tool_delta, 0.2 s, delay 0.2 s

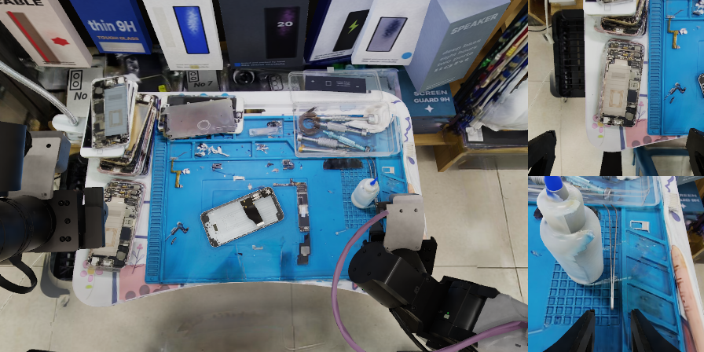R 197 679 153, 1 66 75, 100 -5 4, 24. L -247 527 134, -1 94 35, 100 0 3, 86. Camera 717, 0 94 33, 100 0 0

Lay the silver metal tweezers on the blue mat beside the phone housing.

R509500497501505504499 L521497485501513498501
